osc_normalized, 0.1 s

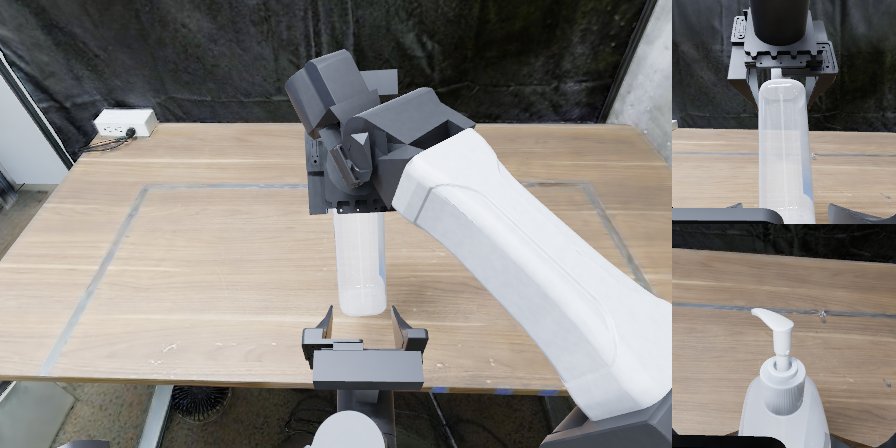R 437 8 258, 74 -1 -67, 3 -100 4, 66. L 310 2 187, 99 0 11, 0 -100 1, 74. Camera 38 21 643, 69 3 -73, 2 -100 -2

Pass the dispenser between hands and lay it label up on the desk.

[0.000, 0.000, 0.000, 0.000, -0.007, -0.001, 0.32, 0.000, 0.000, 0.000, 0.000, 0.000, 0.000, -1.00]
